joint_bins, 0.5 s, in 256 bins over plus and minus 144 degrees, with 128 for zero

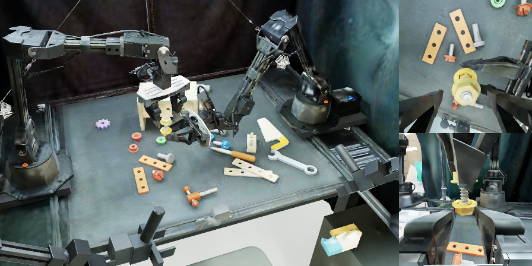R joints 8 30 32 0 -72 0, -85 86 151, -15 98 15, 99 15 0, 24. L joints -12 9 -4 1 87 -126, -91 82 200, 3 3 -100, 39 -92 -2, 51. Camera -948 278 831, 75 -26 -61, -32 -95 0

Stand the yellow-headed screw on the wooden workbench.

128 128 128 128 128 128 62 127 128 129 128 128 93 9
